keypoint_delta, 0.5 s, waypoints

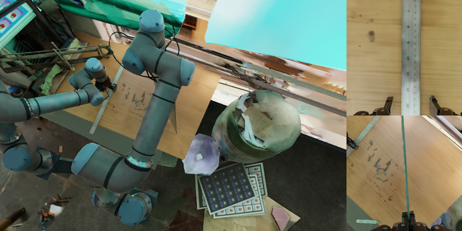R -67 803 465, 0 100 0, 94 0 35, 4. L -432 1247 588, 0 100 0, -95 0 31, 54. Camera 1273, 0 95 30, 100 0 0

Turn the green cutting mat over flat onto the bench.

R529519484464492543452500508 L500500500504500499496500501
